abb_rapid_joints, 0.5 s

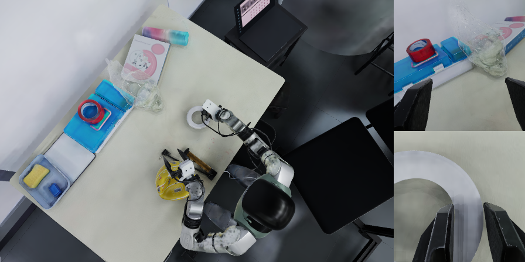R joints -38 -24 -10 21 4 48 15, 405 -251 47, 76 -2 -65, 3 -100 8, 24. L joints -49 40 -32 -32 -55 48 40, 366 26 247, 93 -34 -13, -36 -89 -28, 59. Camera 194 104 1284, 14 -20 -97, -82 -58 0
T_ROB_R: MoveAbsJ [-38.0,-24.0,-10.5,21.2,3.8,48.4,15.2], vmax, fine, tool0;
T_ROB_R: g_MoveTo 23.6;
T_ROB_L: MoveAbsJ [-48.7,40.2,-32.3,-31.6,-54.9,47.7,40.1], vmax, fine, tool0;
T_ROB_L: g_MoveTo 59.0;

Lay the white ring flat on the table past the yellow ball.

T_ROB_R: MoveAbsJ [-32.8,-22.0,-8.6,-0.6,4.3,55.5,14.6], vmax, fine, tool0;
T_ROB_R: g_MoveTo 0.0;
T_ROB_L: g_MoveTo 58.2;
